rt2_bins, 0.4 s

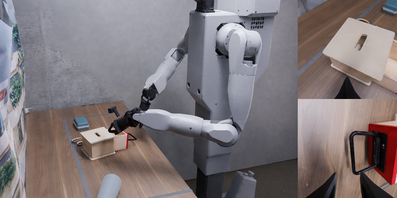R 368 -257 98, 38 14 -92, 91 12 40, 34. L 574 -80 179, 54 -61 -58, -75 -66 0, 0. Base. Head 0 55. Camera 890 1487 936, -30 -89 -34, -95 32 0

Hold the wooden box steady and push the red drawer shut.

0 130 127 126 126 129 130 157 129 127 128 128 127 128 255 129 128 128 128 128
